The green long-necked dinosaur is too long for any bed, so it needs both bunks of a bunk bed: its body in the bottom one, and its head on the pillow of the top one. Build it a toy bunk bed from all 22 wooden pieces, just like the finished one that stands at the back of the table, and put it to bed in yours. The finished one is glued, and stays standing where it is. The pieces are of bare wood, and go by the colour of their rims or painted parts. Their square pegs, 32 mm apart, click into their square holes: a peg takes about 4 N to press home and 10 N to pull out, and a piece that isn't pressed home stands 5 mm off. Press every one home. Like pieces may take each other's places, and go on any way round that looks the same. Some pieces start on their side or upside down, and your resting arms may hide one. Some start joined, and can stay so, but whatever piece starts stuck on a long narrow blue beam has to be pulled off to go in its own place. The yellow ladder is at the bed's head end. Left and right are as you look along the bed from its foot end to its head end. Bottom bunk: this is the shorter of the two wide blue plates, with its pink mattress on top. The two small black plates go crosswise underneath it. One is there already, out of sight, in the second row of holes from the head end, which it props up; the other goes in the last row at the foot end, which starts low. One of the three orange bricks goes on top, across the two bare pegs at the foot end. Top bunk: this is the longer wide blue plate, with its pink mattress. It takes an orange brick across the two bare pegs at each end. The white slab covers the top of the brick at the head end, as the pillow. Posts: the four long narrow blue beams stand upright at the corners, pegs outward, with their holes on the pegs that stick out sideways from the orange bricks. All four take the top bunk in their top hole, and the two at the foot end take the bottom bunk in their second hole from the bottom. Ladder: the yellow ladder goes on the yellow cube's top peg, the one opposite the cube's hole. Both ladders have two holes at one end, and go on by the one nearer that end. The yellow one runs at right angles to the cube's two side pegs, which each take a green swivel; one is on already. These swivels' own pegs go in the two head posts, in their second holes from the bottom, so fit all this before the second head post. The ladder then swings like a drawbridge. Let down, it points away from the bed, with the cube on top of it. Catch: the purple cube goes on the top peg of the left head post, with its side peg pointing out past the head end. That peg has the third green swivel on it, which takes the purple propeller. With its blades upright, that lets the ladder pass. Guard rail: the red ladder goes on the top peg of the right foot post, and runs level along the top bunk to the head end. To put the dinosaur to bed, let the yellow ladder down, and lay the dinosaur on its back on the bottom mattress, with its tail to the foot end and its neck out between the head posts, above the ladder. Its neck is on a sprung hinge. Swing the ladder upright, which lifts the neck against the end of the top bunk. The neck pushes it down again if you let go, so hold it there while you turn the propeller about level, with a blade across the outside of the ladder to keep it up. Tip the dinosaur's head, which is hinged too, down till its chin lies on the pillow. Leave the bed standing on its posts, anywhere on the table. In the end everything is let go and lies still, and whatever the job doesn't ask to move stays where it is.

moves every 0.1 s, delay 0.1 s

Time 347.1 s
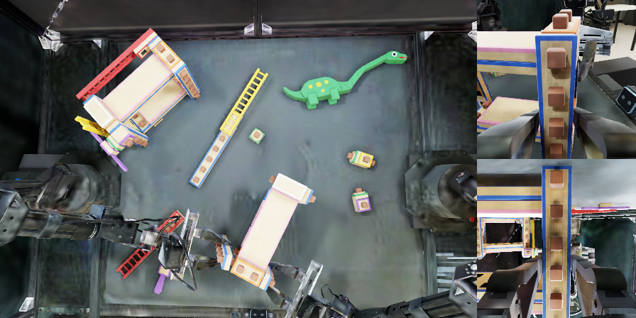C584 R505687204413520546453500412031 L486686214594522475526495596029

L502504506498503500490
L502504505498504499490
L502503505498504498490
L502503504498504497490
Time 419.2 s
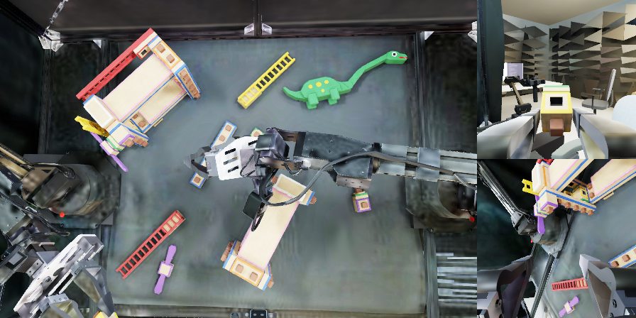C584 R474654267416554500552581528055 L445621199573477436566500575030

R500506526489508493500 L504511498505499500490
R502508529489509492500 L504509497503499501490
R503513529487510491500 L502506497
R502509523490508493500 L501504498
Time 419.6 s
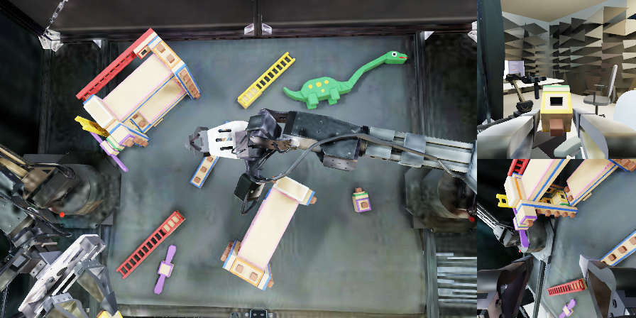C584 R474661275424565499564576512055 L446623199575480437565498576030

R505510528489509493500 L500502499
R507512530487511491500
R509517533484513489500
R512519537484514488500
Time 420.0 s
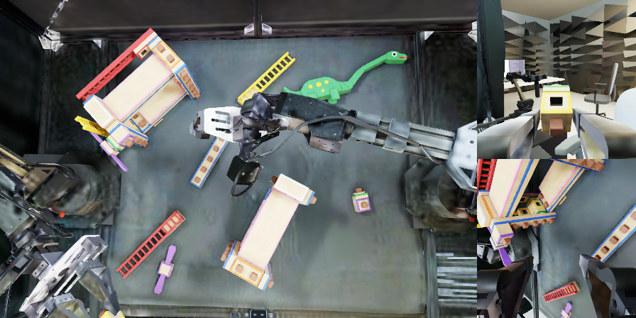C584 R476667282431572498572569498055 L446624198574481436565498576030

R514520535484514488500
R515518533484514488500
R516517531484515489500
R517516531484515489500
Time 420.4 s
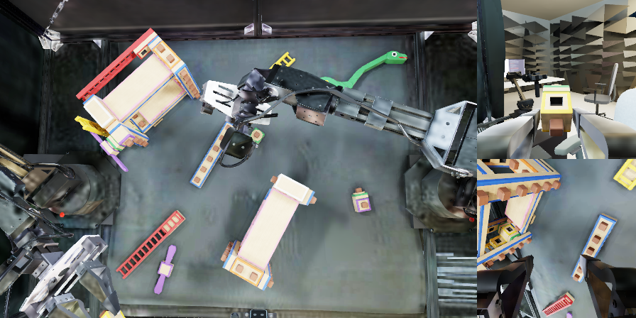C584 R481677293444583495581553474055 L446624198575481436565498576030

R519516530485515489500
R521515529485515488500
R523513528485515488500
R523512528485515489500
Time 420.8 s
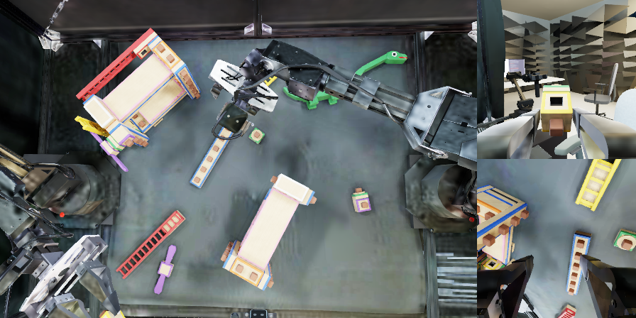C584 R489687303459590488581530451055 L446624198575481436565498576030

R523509525486514490500
R521507522488513491500
R517503518490511493500
R512503512493508495500
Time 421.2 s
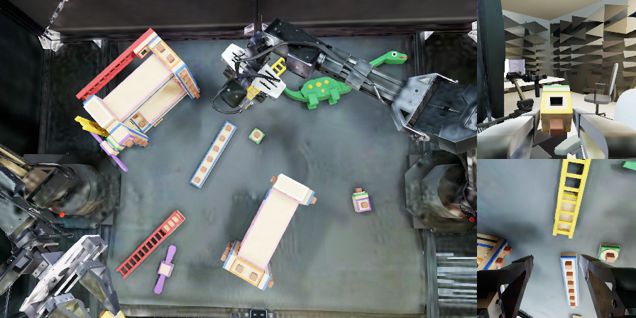C584 R495692310468593481576513437055 L446624198575481436565498576030

R507503508495506497500
R504502505496504499500
R503500505497504499500
R503498505497504500500
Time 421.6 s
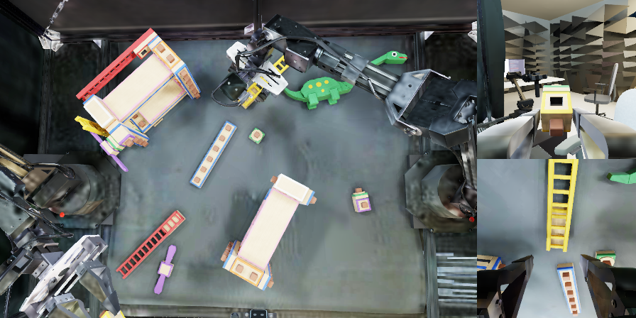C584 R498697311473594478573505432055 L446624198575481436565498576031

R503498506497504500500
R503498506497504500500
R503499505497504499500
R501495505498503500500
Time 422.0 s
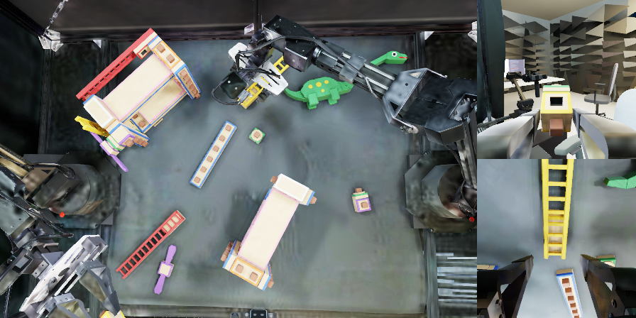C584 R499700312475594476571501430055 L446624198575481436565498576031

R500492505
R500490505
R501490504
R500490504
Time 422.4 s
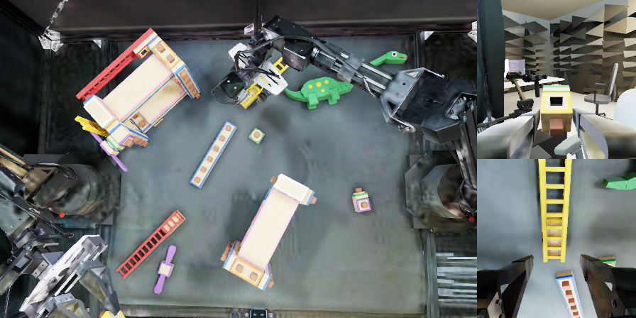C584 R499700312475594475571500430055 L446624198575481436565498576031

R500490505
R500490504
R500492502
R499494500
R499494500
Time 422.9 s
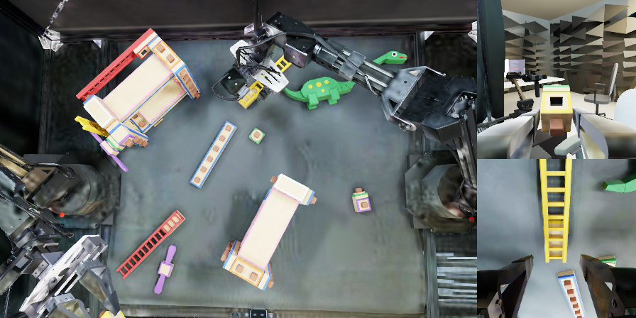C584 R499699313474593475570500429055 L446624198575481436565498576031

R499494500
R499495500
R499498500
hold
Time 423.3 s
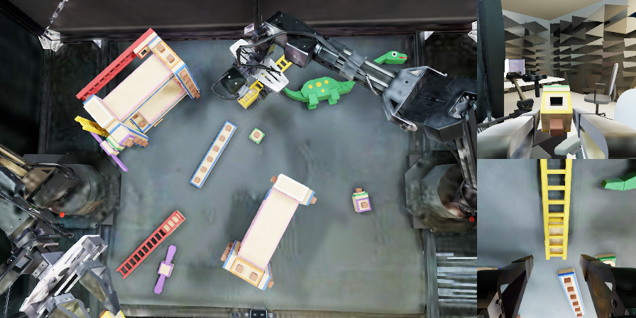C584 R499698313474593475570501429055 L446624198575481436565498576031

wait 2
R497510497
R496518496
R497520495
R498524492
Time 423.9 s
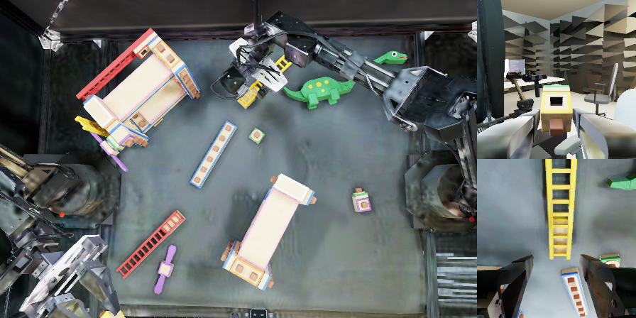C584 R498699314471593477569503428055 L446624198575481436565498576031

R497527490498499498500
R498529489498499497500
R498527489498499497500
R500524490498499497500
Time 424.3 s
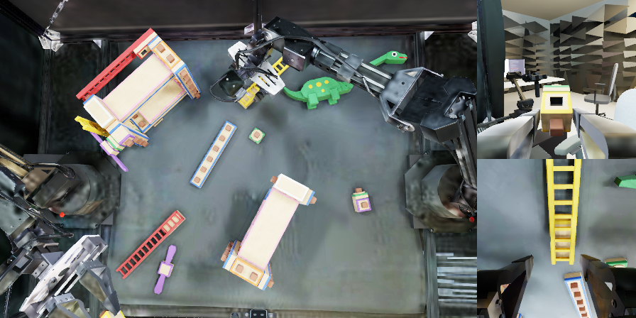C584 R497702313471593477568504427055 L446624198575481436565498576031

R500523491498499497500
R500523490498499497500
R500523490498499497500
R500523490498499498500
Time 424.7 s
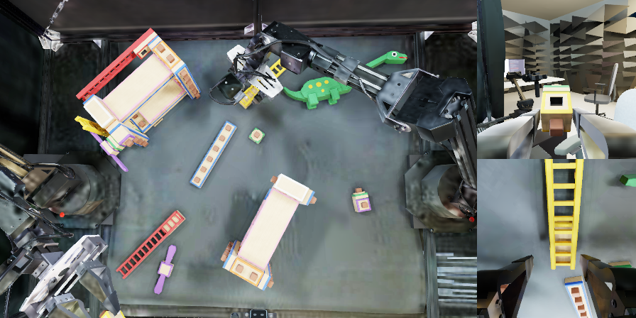C584 R496705312471593478568504427055 L446624198575481436565498576031

R501521491498499497500
R502518491498498497500
R503516492498498497500
R502515492498498497500
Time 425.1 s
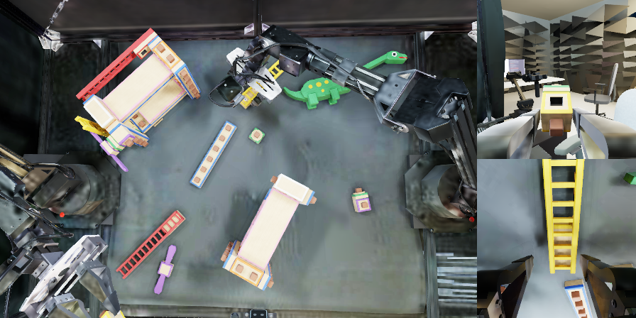C584 R496707312471593477568503427055 L446624198575481436565498576031

R502515492498499497500
R502514493499498498500
R502510494
R502507497499499499460
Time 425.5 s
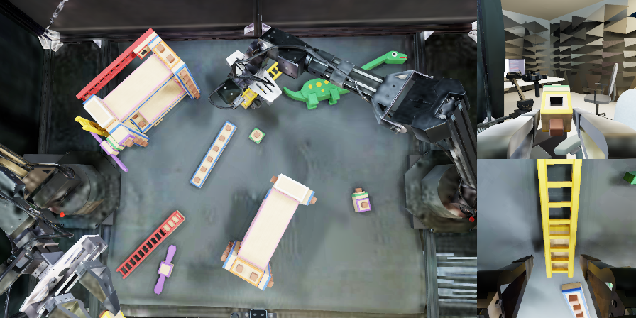C584 R496710310473593476569502428055 L446624198575481436565498576031

R501505498499500499460
R500502500500500500460
R500501500500500500470
R500501500500500500470
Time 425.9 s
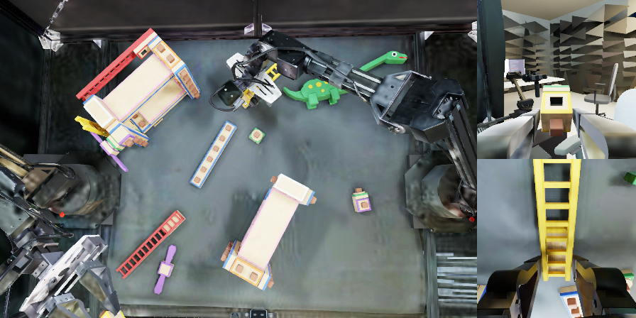C584 R496710310473593476569501428031 L446624198575481436565498576031

R500501500500500500470
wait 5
R500492500
R500483500
R499471499
R497459500
R493452493507494503490
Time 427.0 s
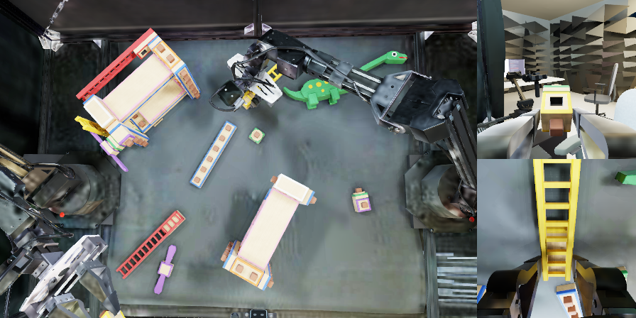C584 R497708309476593474570498428031 L446624198575481436565498576031

R489450486513488505490
R486454478516483507490
R487462473516481506490
R490465475515482506490
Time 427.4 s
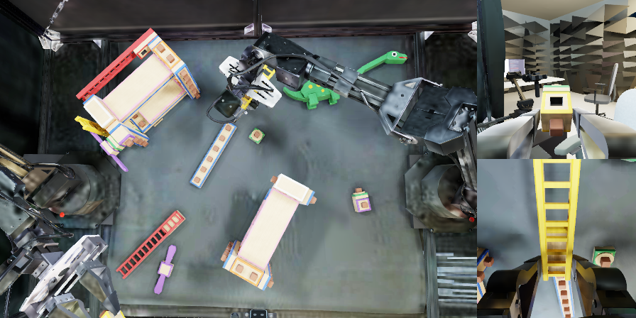C584 R494698303475595481579509440031 L446624198575481436565498576031

R491467477515483506490
R493466478515483506490
R493467476515483506490
R494466476515482506490
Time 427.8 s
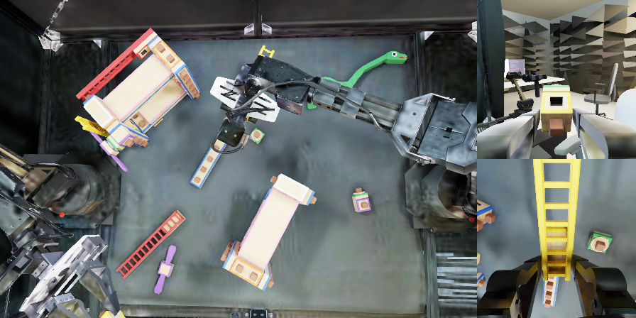C584 R492690293473596492591522464031 L446624198575481436565498576031

R495467476515483507490
R496466476515483507490
R496466476515483507490
R497467475515482506490
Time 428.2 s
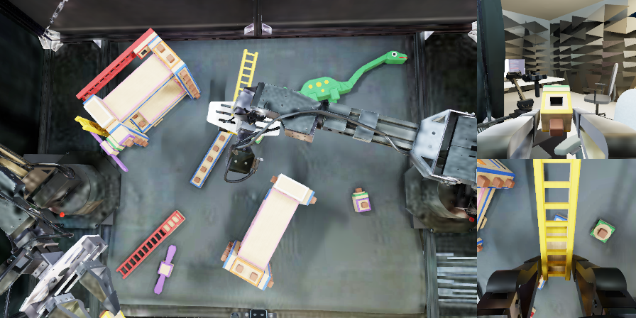C584 R490682284468595501594532490031 L446624198575481436565498576031

R498467475514482507490
R499468475514482507490
R499467475514483507490
R500468475514483507490 L507491502503498492490
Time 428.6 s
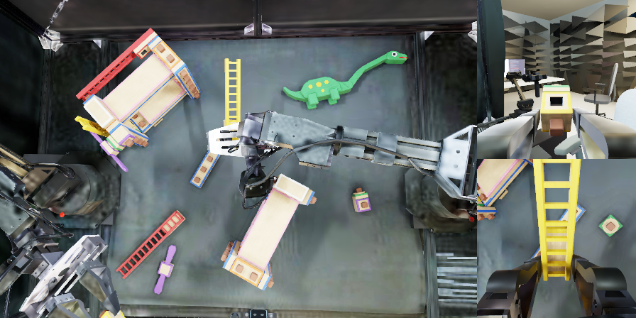C584 R490675276462592506592537514031 L446624198575481436565498576031

R501469474514483507490 L515483504505495485490
R502468475514483507490 L521478506507492479490
R503469474514482507490 L521474505508493477490
R503469474514482508490 L518476503509495477490
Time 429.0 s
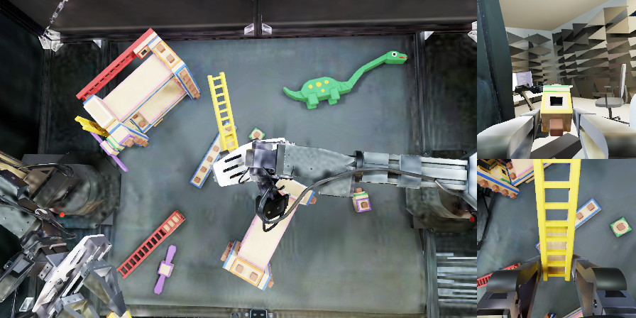C584 R490667267454588511584539539031 L451620199574473438559483579031

R504469474514483508490 L517478503510495478490
R505469475514483508490 L516483501511497479490
R506470474514483508490 L516485500512498479490
R507471475514483508490 L517489501513499479490
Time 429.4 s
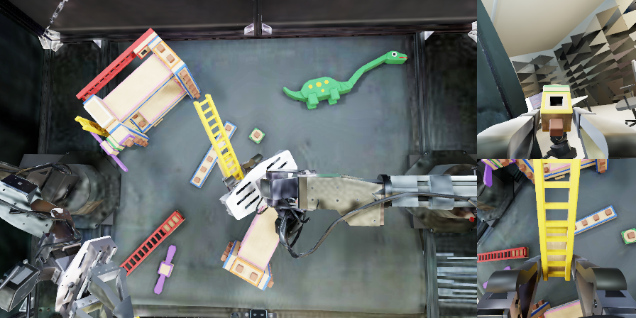C584 R492659257445582513569537562031 L457615199568464437549458577031

R507471474514483508490 L517492501514499480490
R508472474514483508490 L517497502516500481490
R509472474514483508490 L517500503516500482490
R510473474514483508490 L519504507517500483490
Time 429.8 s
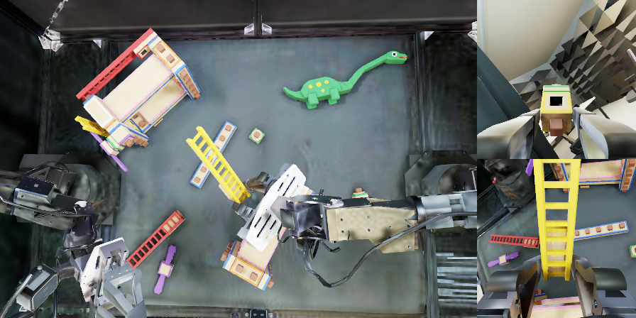C584 R495650246434575512548529583031 L464615199559463428536432564031

R510473474514483508490 L519507509517501484490
R511474474514483509490 L521510513518500484490
R512474474515483509490 L522512515518499484490
R513474474514483510490 L524514519518499485490
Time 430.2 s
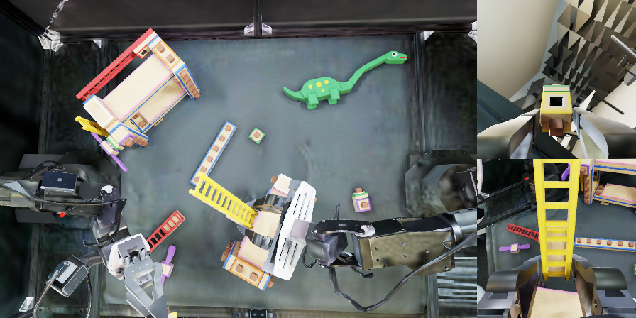C584 R499643236426567508527519595031 L471621202551471419522414546031

R514476474514483509490 L524515522518498486490
R515476475514483509490 L524515527518498486490
R515477476514484509490 L523518529517498486490
R510484484510489507490 L516511522511499490490
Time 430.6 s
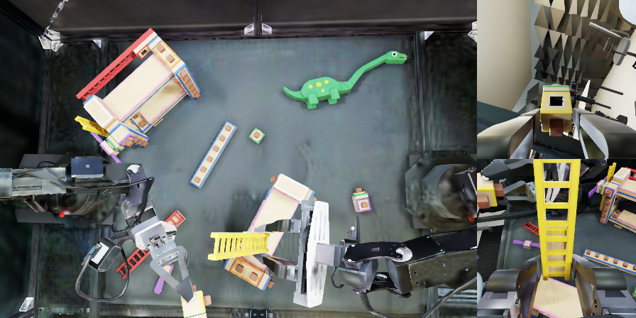C584 R504635227419558501505505600031 L480629210548483414508403524031

R505490492505495504490 L513510523511499491490
R500495500502499502490 L511511523511500491490
R499497502 L512511526511499492490
R499497501 L509505520507499494490
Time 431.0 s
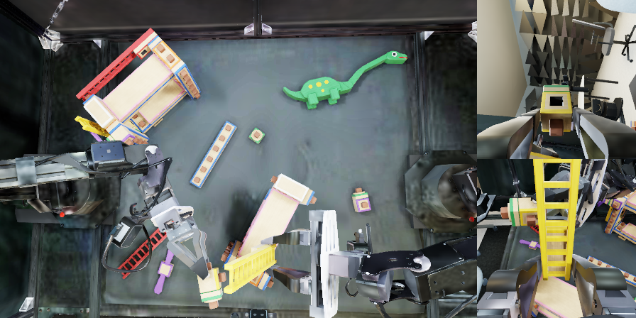C584 R506634225417556499501502600031 L484635217546491412499401510031

R498497502 L511500515505499495490
R499497501 L513496512504499496490
R499498501 L513495511503499496490
R499498501 L511494511502499496490
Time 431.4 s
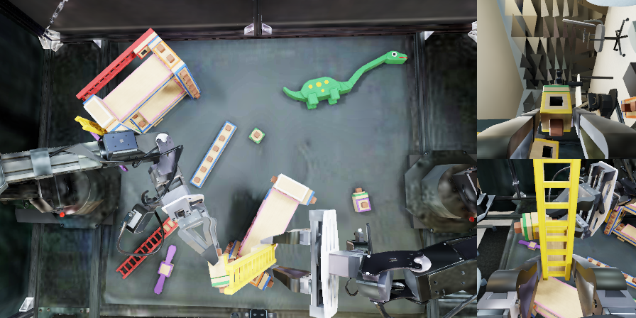C584 R506634225417556500500501600031 L488638220545495411497400504030

L509493509502499497490
L509492509502498497490
L508492509501498497490
L509493509501498497490
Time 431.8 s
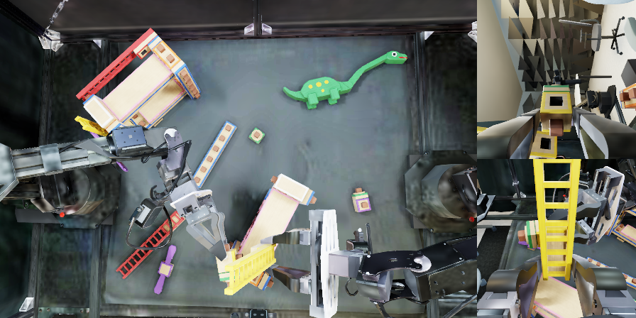C584 R506633225417555500500501600031 L490638222544496410495400502030

L508493509501498497490
L505491507501498497490
L502490505500498497490
L501490504500498498490
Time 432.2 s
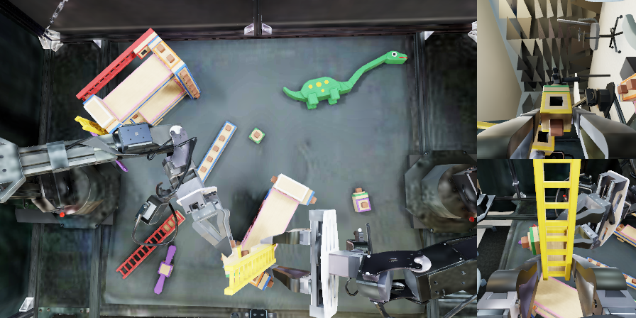C584 R506633225417555500500501600031 L492639223544497410495400500030

L501491504
L501491504
L501491504
L500492503
L500495501
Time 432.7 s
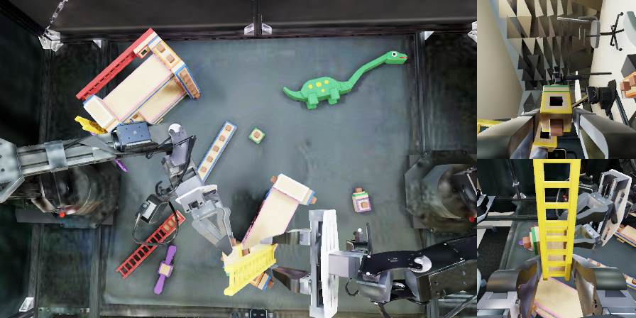C584 R505633225417555500500501600031 L492638224545497411493400500030

L500497500
hold
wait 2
L503499501
L505500502
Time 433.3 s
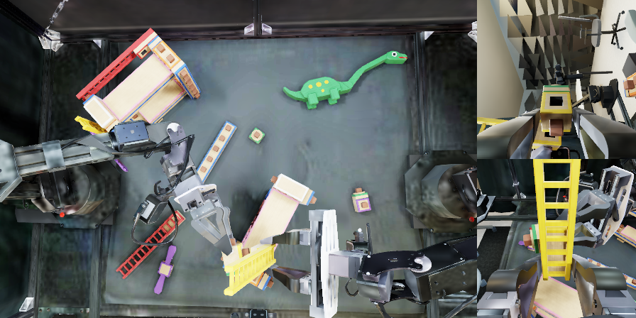C584 R505633225417555500500501600031 L493636224545496411493400500030

L506500502
L508502503500500500490
L509504503
L508503503
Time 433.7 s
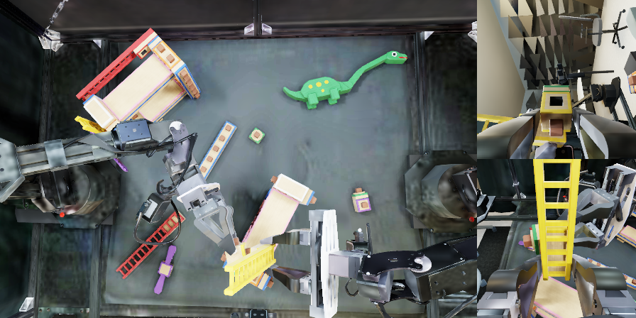C584 R505633225417555500500501600031 L495635225545496411491400500030

L505504502
L503504501
L502504501
L501504501
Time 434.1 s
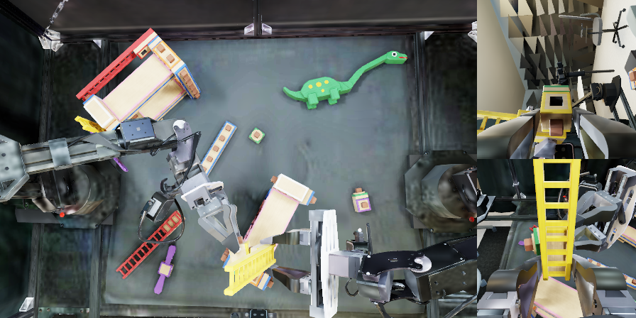C584 R505633225417555500500501600031 L496635225546496411491400500030

L501503501
L501503501
L501503500
L501502500
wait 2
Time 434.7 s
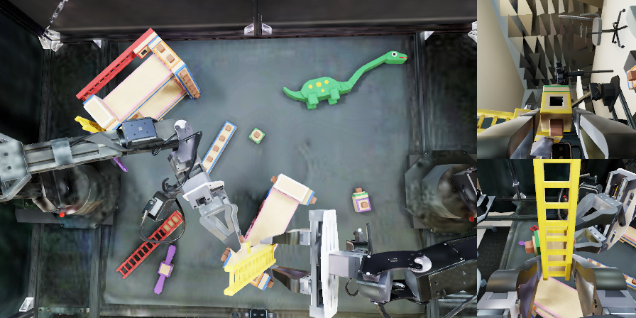C584 R505633225417555500500501600031 L496636225546496411492400500031

hold
hold
L502500500
L504499500500500499490
L503498500
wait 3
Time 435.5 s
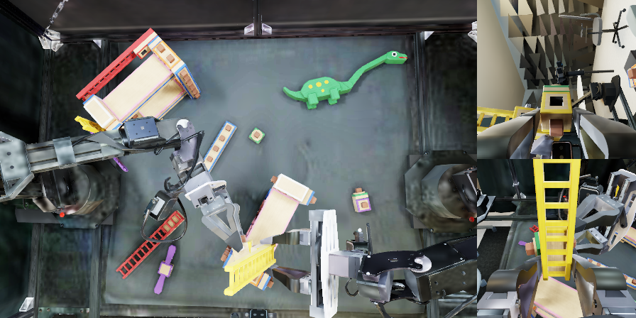C584 R505633225417555500500501600031 L497636226545496411492400500031

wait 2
L500500499
L499500499
L499499495
L499497491
L498495491
L496493492
R499501502 L495491493
R499501502 L494491493
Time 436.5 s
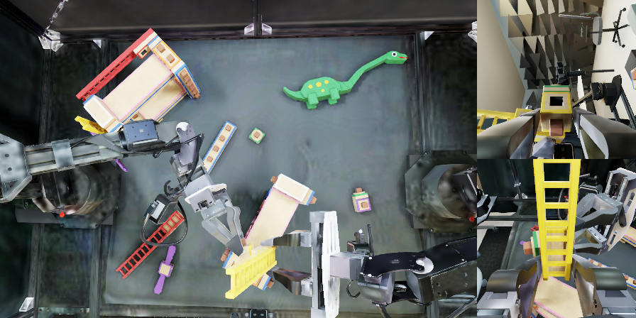C584 R506633225416555499500501600031 L497634224546496411491400500031

L494494494
L494494493
R500503500 L495495494500502500490
R500502501 L496496496500504500490
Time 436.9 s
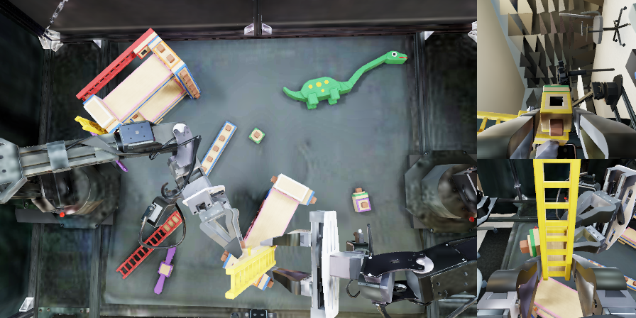C584 R505632224416554499500501600031 L497633223547496412492400500031

R500503500 L496497497500505498490
R500503501 L497498497501507496490
R501502501 L498499498501507495490
R501503501 L499499498502507495490
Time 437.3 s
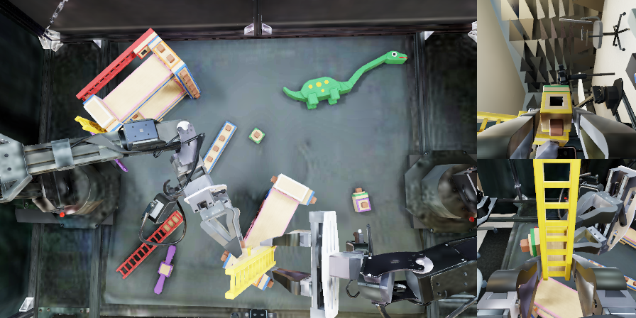C584 R505632224416554499500501600031 L497633224543496410491400500031

L499500498503506494490
L499500499503505494490
L499500499504505494490
L499501499504505494490
